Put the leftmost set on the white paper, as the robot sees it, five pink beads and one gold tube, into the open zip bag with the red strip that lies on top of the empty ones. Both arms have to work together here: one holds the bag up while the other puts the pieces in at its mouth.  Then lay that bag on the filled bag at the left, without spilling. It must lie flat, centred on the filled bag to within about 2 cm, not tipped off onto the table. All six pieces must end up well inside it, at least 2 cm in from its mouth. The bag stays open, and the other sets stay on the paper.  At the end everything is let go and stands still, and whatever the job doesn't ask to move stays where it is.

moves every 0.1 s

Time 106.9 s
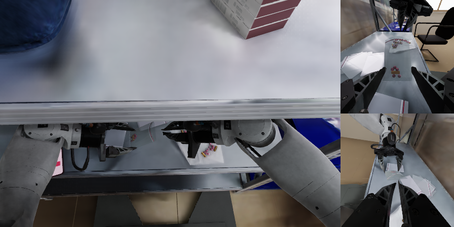C563 R496640308418554518510482598012e589584230 L474657309588546514516499401067e434590232

R509496493
R508497493
R507497494
R506497495
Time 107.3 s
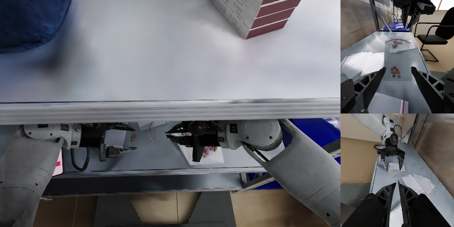C563 R499639306418554518510482598012e592582228 L474657309588546514516499401067e434590232

R506497496
R506498496
R505498497
R503498499
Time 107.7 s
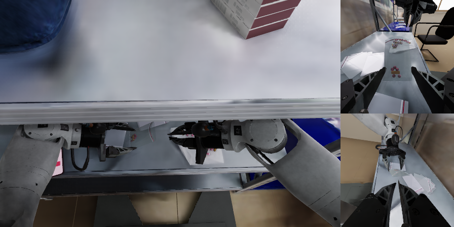C563 R500638304418554518509483598012e593581226 L474657309588546514516499401067e434590232

R502499500
hold
hold
hold
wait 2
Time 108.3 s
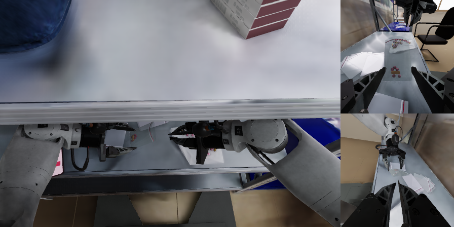C563 R501638304418554518510482598012e594581226 L474657309588546514516499401067e434590232

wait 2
L498500501499499501490e498500498
L492500504498496503490e495500493
L484501507497491506490e491500486
L478503507495487509490e487499479
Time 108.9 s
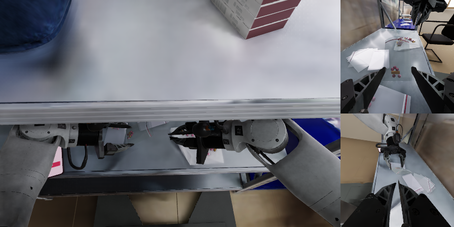C563 R501638304418554518510482598012e594581226 L470657312583551521526496404067e431590228

L474505505494485511490e484498474
L472504503494485513490e482496473
L472504499494485514490e481494472
L474503496495486514490e482493472
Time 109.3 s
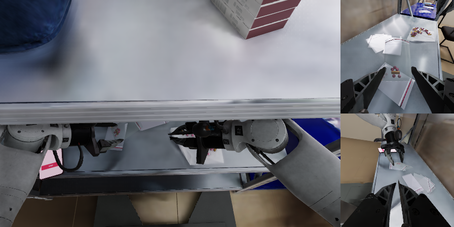C563 R501638304418554518510482598012e594581226 L460658315568565533547495412067e426589219

L478502491496488514490e483492474
L482501490497491512490e486492478
L487500490497494509490e489493484
L492500493498496506490e493495490
